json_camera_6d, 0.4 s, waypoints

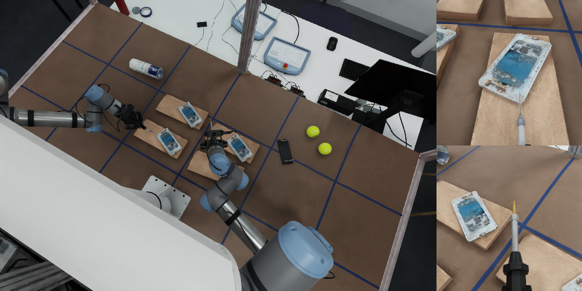R -27 -27 1131, -9 -34 94, 99 -8 6, 20. L -434 -106 1267, 57 50 65, -43 86 -29, 7. Camera 1247, 0 -28 -96
{"right": {"position": [-0.027, -0.027, 1.131], "rotation": [-0.057, -0.938, -0.341, 0.995, -0.083, 0.061], "gripper": 0.020}, "left": {"position": [-0.434, -0.106, 1.267], "rotation": [0.704, 0.118, -0.701, -0.428, 0.857, -0.286], "gripper": 0.007}}

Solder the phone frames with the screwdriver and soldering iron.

{"right": {"position": [-0.022, -0.026, 1.132], "rotation": [-0.107, -0.934, -0.342, 0.991, -0.126, 0.036], "gripper": 0.000}, "left": {"position": [-0.435, -0.106, 1.268], "rotation": [0.679, 0.172, -0.714, -0.473, 0.846, -0.246], "gripper": 0.000}}
